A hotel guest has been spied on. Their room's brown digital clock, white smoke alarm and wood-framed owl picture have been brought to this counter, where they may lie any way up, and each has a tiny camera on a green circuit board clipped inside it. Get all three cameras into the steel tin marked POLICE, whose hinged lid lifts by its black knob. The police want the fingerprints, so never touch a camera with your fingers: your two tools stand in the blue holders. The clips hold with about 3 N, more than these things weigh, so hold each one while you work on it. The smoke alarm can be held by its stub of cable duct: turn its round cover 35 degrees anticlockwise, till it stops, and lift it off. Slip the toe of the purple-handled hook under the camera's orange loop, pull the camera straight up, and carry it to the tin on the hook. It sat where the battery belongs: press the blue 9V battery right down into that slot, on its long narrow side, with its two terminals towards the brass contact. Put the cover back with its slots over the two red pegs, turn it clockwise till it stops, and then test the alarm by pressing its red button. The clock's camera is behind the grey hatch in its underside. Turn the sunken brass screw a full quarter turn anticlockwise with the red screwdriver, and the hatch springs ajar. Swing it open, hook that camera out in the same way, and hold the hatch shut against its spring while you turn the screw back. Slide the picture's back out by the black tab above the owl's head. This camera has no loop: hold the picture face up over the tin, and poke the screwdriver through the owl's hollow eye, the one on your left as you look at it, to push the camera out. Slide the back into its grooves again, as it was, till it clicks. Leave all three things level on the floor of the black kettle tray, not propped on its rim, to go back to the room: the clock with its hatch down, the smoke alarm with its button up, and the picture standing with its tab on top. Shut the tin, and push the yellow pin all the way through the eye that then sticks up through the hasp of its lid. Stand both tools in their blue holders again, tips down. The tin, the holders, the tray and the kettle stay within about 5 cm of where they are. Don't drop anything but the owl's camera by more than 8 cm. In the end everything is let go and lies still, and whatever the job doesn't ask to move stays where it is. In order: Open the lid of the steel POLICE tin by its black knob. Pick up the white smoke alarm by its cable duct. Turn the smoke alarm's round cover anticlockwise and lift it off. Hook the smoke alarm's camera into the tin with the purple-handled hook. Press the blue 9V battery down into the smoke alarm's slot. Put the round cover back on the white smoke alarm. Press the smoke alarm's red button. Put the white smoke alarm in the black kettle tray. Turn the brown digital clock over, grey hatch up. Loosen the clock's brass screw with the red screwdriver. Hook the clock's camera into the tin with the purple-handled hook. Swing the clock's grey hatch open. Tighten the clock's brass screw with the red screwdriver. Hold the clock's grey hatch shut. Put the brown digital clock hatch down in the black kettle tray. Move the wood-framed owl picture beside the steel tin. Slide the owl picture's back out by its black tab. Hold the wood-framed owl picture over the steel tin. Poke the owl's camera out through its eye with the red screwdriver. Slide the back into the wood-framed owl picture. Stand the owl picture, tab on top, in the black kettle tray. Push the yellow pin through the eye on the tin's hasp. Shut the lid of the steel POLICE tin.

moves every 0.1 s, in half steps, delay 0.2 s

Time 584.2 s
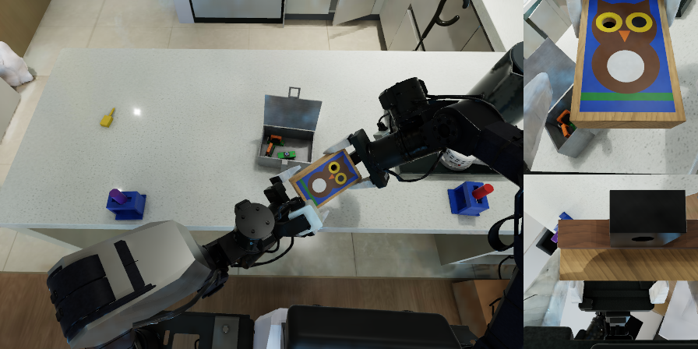C565 R539639318432574500553549431076 L525636306571521568552549430097

L489494487
L489494487
L489494487
L491494491
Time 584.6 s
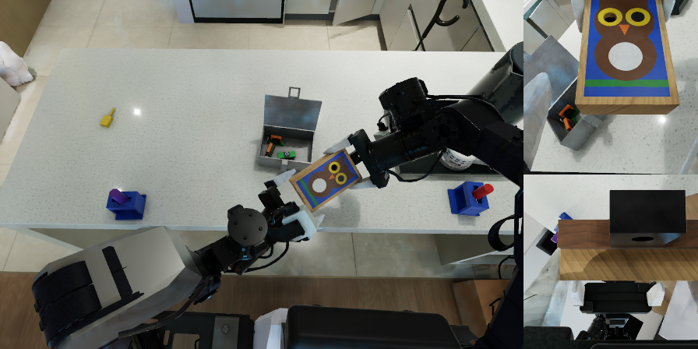C565 R539639318432574500553549431076 L523635304571521568552549430097

L496496494
L498496496
hold
hold
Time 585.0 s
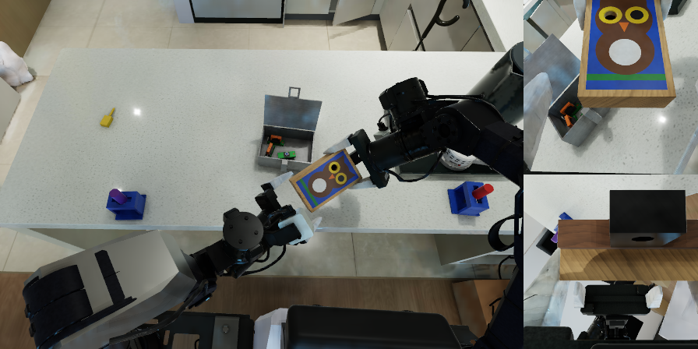C565 R539639318432574500553549431076 L521635303571521568552549430097

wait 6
R527500510511498487490
R553498521520496475490
R566494526524496472490 L494510528496496504500
R562492524522494475490 L487518557494492506500
